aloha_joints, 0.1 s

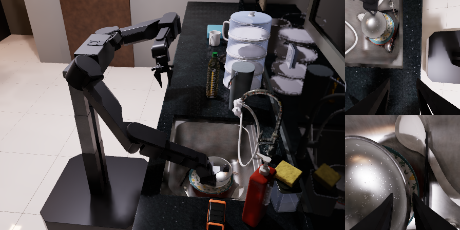R joints -54 33 74 -40 -87 1 40, 602 -330 -146, 41 20 -89, 3 -98 -21, 29. L joints 99 -23 -93 118 86 5 -68, 340 -33 195, 19 -34 -92, -98 0 -20, 40. Camera 520 -1363 932, -9 82 -56, 99 11 0
[1.725, -0.395, -1.620, 2.063, 1.501, 0.095, -1.185, 0.40, -0.951, 0.585, 1.295, -0.703, -1.519, 0.012, 0.694, 0.29]

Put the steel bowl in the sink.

[1.725, -0.395, -1.620, 2.063, 1.501, 0.095, -1.185, 0.40, -0.956, 0.667, 1.286, -0.861, -1.527, -0.059, 0.724, 0.30]
